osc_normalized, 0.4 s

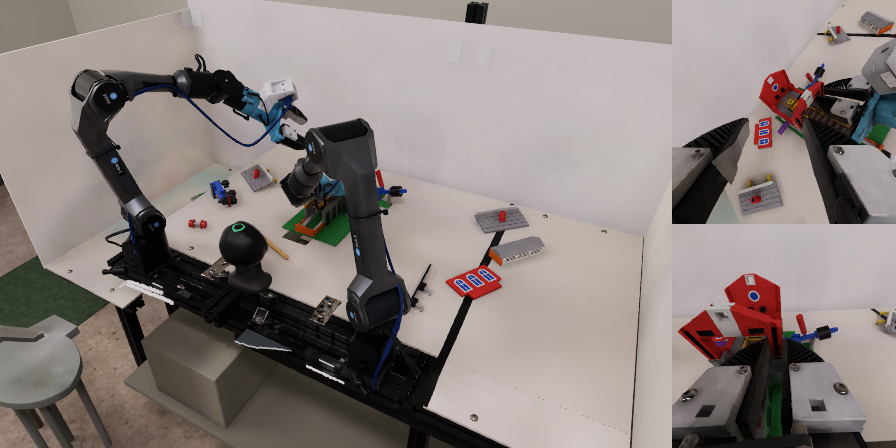R 395 -20 246, 94 -2 -34, -2 -100 1, 16. L 385 110 352, 66 -46 -59, -72 -59 -35, 69. Camera -543 -509 840, 71 40 -57, 49 -87 0

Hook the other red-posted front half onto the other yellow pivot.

[0.003, 0.007, 0.003, 0.002, 0.002, 0.004, 0.41, -0.151, 0.034, -0.049, 0.108, 0.061, -0.136, 0.38]
